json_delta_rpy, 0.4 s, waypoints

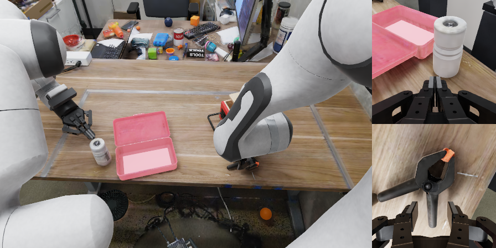R 363 -158 44, 2 -1 -100, -93 -36 -1, 38. L 446 374 61, -50 -68 -53, -81 59 0, 1. Camera -100 5 734, 67 2 -74, 3 -100 0

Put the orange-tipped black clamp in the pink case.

{"right": {"position": {"x": 6.2, "y": 5.0, "z": -22.4}, "rotation": {"roll": 0.8, "pitch": 0.5, "yaw": 0.4}}, "left": {"rotation": {"roll": 0.1, "pitch": 0.0, "yaw": 0.0}, "grip": 0.00}}
